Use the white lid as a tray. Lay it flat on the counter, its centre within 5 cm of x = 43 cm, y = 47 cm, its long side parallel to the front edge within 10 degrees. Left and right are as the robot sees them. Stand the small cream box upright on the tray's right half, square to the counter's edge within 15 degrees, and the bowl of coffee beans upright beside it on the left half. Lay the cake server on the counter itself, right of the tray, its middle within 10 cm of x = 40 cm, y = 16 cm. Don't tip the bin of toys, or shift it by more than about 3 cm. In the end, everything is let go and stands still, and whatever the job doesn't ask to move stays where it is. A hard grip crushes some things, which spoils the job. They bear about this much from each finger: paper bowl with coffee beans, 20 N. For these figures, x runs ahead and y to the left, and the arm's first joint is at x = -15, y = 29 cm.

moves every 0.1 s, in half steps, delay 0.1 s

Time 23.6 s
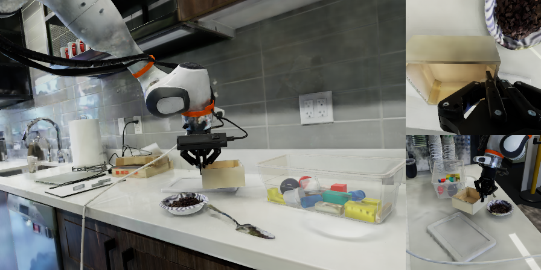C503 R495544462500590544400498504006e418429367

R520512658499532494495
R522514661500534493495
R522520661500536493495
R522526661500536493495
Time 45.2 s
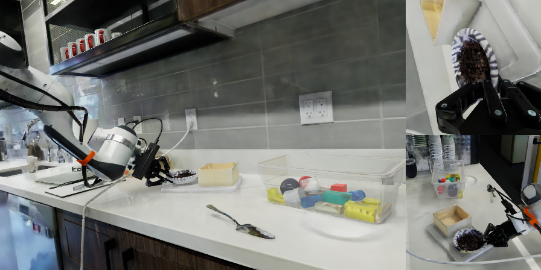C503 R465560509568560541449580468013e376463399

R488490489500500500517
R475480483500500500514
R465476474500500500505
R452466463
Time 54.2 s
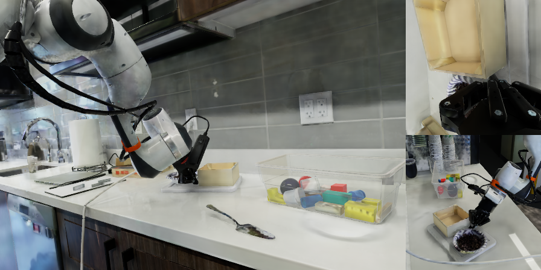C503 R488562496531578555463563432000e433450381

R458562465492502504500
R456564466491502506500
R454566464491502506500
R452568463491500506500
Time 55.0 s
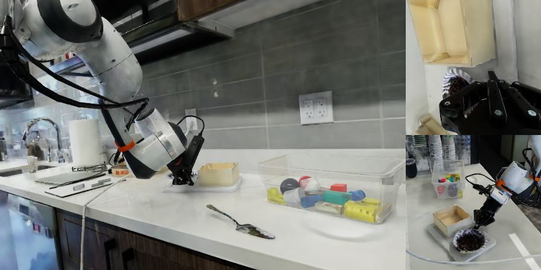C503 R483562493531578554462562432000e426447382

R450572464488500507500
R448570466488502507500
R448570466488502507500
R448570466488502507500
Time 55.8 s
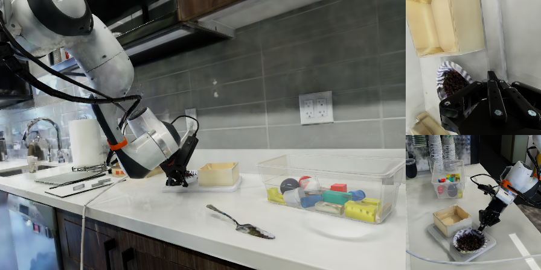C503 R478562490531579553461561431000e422444383

R446578462488500507500
R443582459487500508500
R442582461487502508500
R443582459487502508500
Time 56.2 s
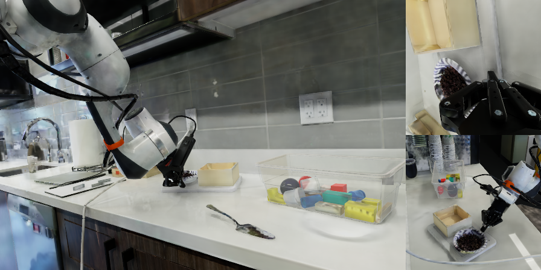C503 R475562488531579552460561431000e419443383

R441586458487502508500
R443586459487502508500
R441588458487500508500
R441588458487500508500
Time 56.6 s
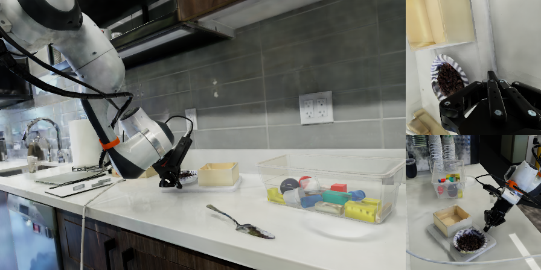C503 R472562486531580552460560431000e416442383

R441590458487502508500
R453568473491502506500
R450572471491502506500
R446574469491500506500
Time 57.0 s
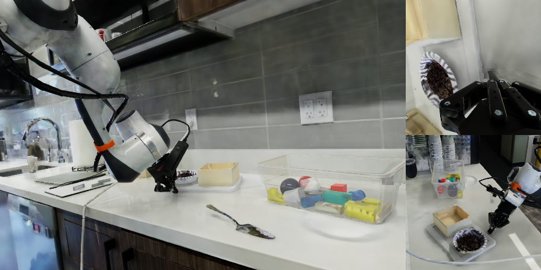C503 R469565483530581550459558430000e413442384

R445574468491500506500
R443574469488500507500
R445574468488502507500
R438578466488502507500e468522527
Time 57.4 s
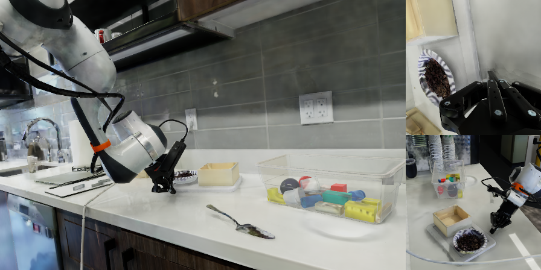C503 R467565482530581550459558430000e411441385

R432580464488500507500
R434578466487498506500
R436582462487496506500
R441582463487496506500
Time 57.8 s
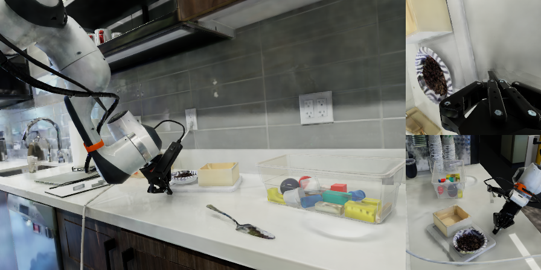C503 R464565481530582550456558431000e408440385

R441584463485498504500
R441582463485498504500
R440584460485498504500
R441580463485496504500
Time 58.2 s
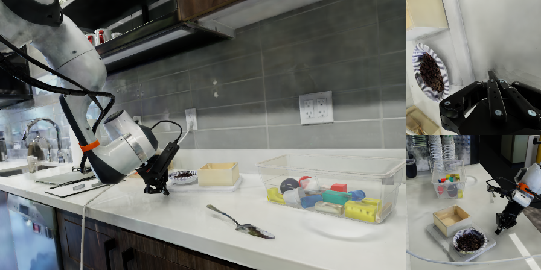C503 R460565480529582549456557431000e406439384

R443578462485498504500
R445578468485496504500e479522524
R445582468485496504500
R451582469486496503500
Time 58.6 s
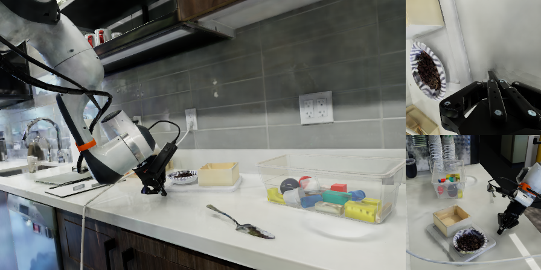C503 R459565478529582549455557431000e405438384

R451586472486496503500e483528529
R500500500500500500500
hold
R500498500
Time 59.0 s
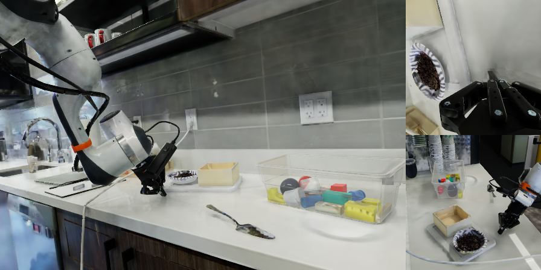C503 R459565478529582549454557431000e404438383

hold
R498500506
R499500509
R498500511
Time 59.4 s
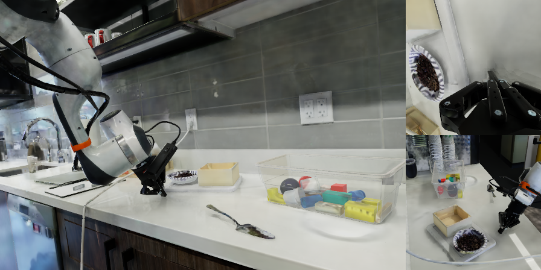C503 R459565476529583548454556431000e405437382

R498500511
R499500509
R502498508
R502498508
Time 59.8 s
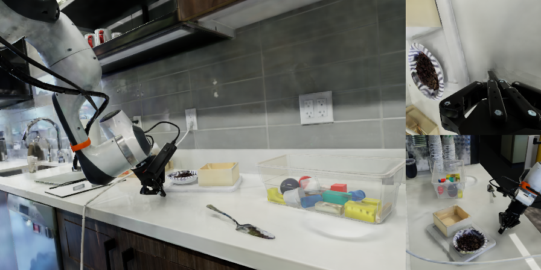C503 R459565477528583549455556431000e405437382

R503498507e494506508
R504498508
R506500506
R508500506
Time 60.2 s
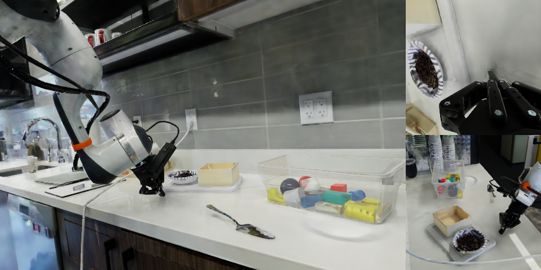C503 R458565477528583549455556430000e405437382

R504502505
R501504506
R499506504
R498504503
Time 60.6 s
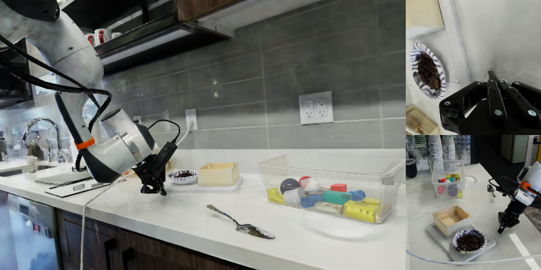C503 R459565477529583548455556431000e405437383

hold
hold
hold
hold
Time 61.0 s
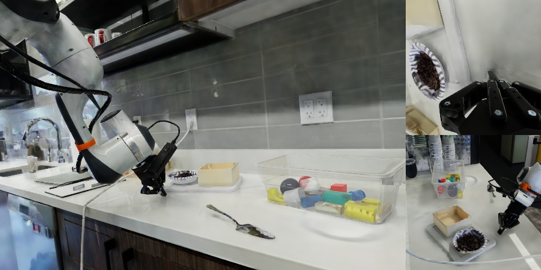C503 R459565478529583548455556431000e405438383

hold
R509470501
R518440505
R537404510
R537404506
R550380504
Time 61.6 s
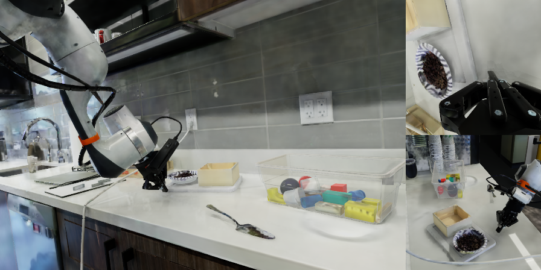C503 R461560480528583549454556431000e410435379

R536406497
R559414508498492496500
R585420521499490497500
R616444534500486500500
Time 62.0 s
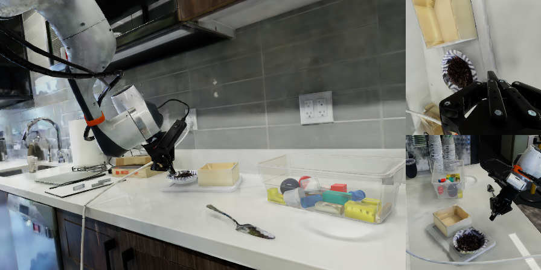C503 R472544483529582550455558432000e422431367

R641464544501482498500
R654492554504480501500
R656510566505478503500
R655518574507478504500
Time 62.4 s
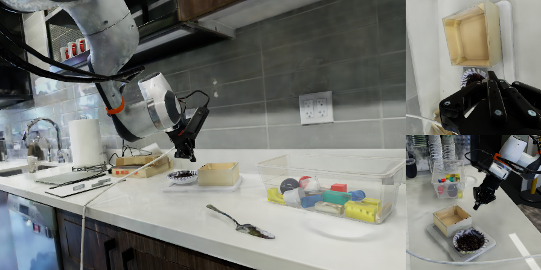C503 R491539486528581552461559429000e434435362

R657516581508478506500
R659512582511478505500
R661508583511478505500
R648506577511480505500
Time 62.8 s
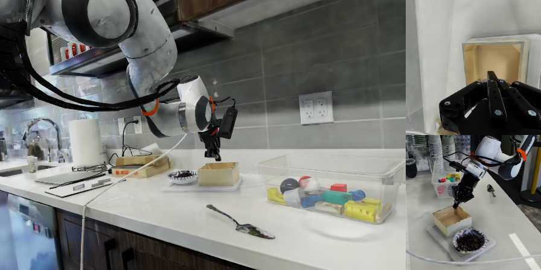C503 R514541494523580555468560427000e451452362

R635506571512482508500
R605504558512486508500
R583502548510488507500
R548500537508490506500
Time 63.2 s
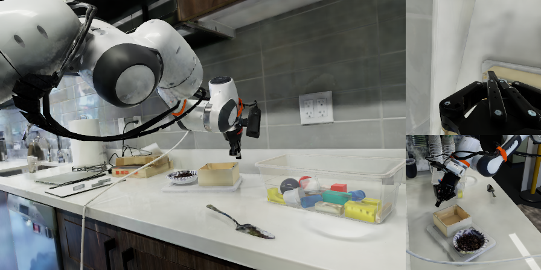C503 R535543501518579558472561426000e458472367

R523496530507492504500
R507492522507494504500
R500488514505494503500
R499488509505494503500
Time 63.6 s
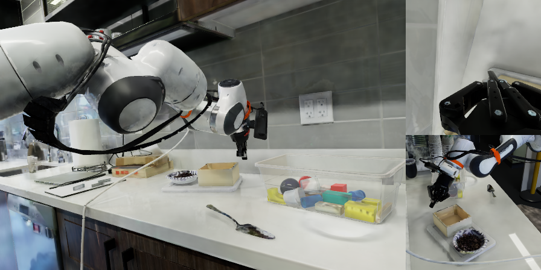C503 R538544504518578559473562426000e458480371

R497488505504494505500
R498490503502494504500
R497494501
hold
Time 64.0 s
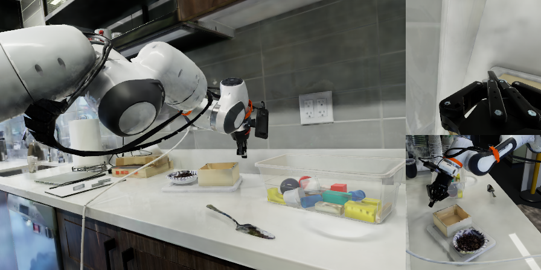C503 R538542505516578561473562427000e457481372

hold
hold
hold
hold
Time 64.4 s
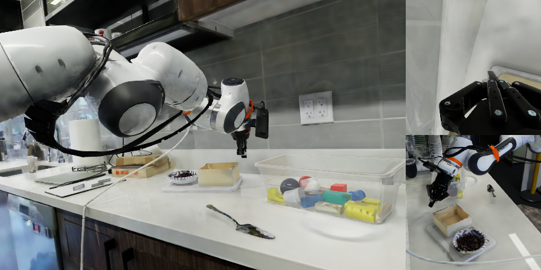C503 R538542505515578561473563427000e457481372

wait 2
R503522499
R507546500
R507570500
R509584501
R508584506
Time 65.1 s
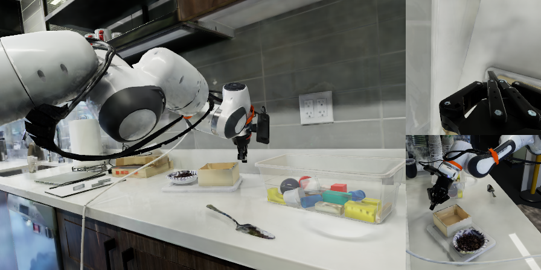C503 R537549504513579560473561426000e457484372

R511576509505502496500
R511558512504504493500
R512544511504504493500
R509528511504504493500
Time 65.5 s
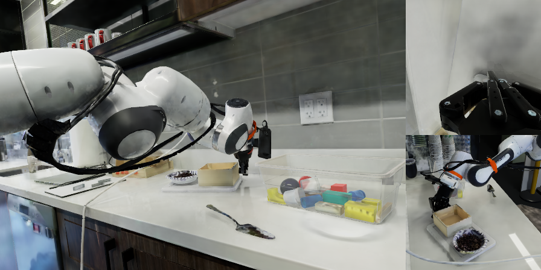C503 R537561504512579561473561426000e457491374

R506520509502502494500
R498510506502502494500
R491504506502502494500
R484500499502502494500
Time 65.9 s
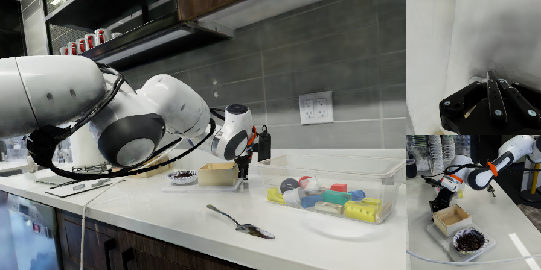C503 R537564505512578561473562427000e457494374

R472502491499502494500
R466502479
R462500470
R461498462496504499500
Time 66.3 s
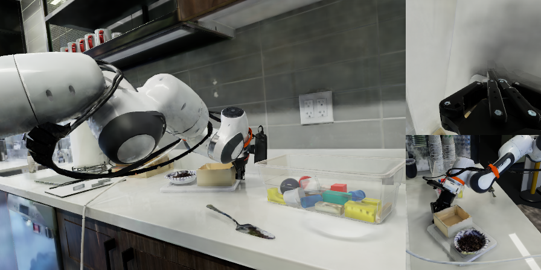C503 R534564506513576563474564428000e457492373

R458498458494504498500
R458498455494504498500
R456500454494504498500
R453500454494504498500
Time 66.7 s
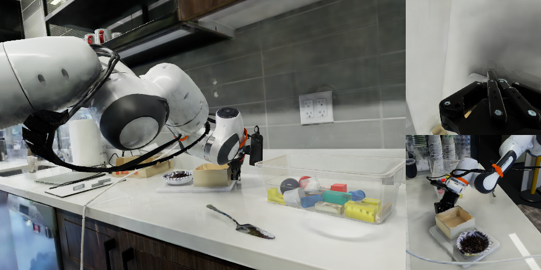C503 R528564504513576564474565428000e460486370

R453500454494504498500
R453500454494504498500
R453498454495504497500
R455498453495506497500e493422478
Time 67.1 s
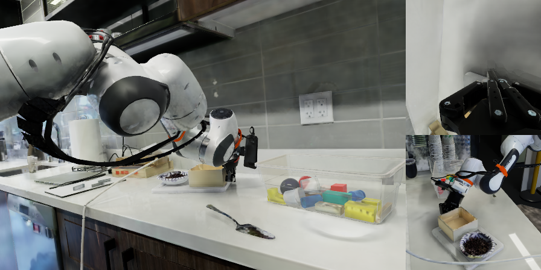C503 R524565502512576564474564428000e460481367

R455496453495506497500
R453496452494506498500
R455494453494504498500
R465494459496504499500
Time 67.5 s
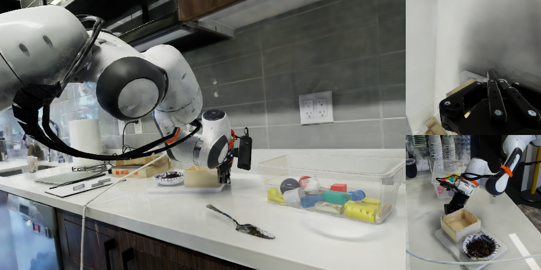C503 R518565499513576563475564428000e460475366

R476494464496506499500
R485494468497506501500
R490494472498506499500
R492494476498506499500
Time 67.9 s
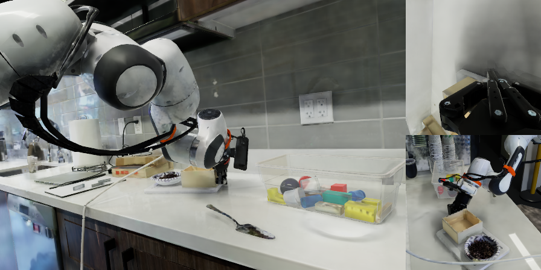C503 R515565497513577562475563427000e460472365

R493492478498506499500
R492494480
R490496486
R490500493
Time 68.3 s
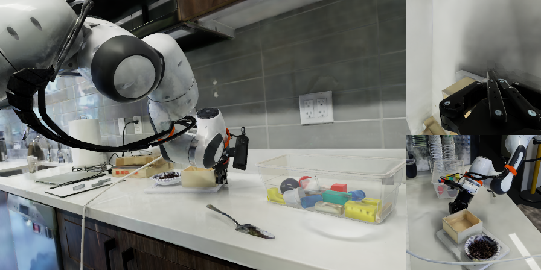C503 R515564495515577562473563427000e459469364

R494502498
R498504503
R501504506
R501502506
